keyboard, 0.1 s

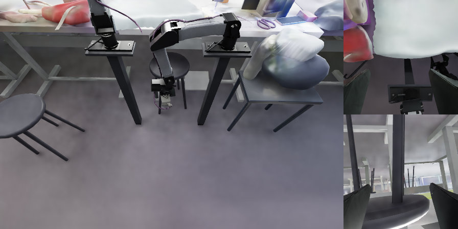R -60 782 733, -20 83 52, -97 -10 -22, 86. L -328 129 939, 0 88 48, 100 1 -4, 87. Camera 1171, 1 84 54, 100 -1 0

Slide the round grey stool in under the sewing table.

-
